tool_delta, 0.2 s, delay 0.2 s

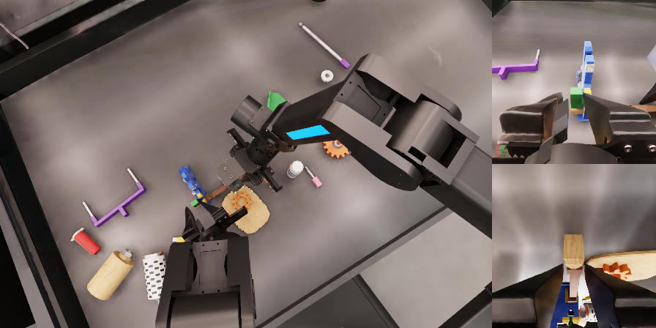R -16 743 119, -40 86 -32, 60 -2 -80, 24. L -114 693 40, -48 53 70, 82 0 57, 26. Camera 767, -1 98 19, 100 1 0

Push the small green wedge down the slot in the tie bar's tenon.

R501499497499501500501 L503502496499502500501
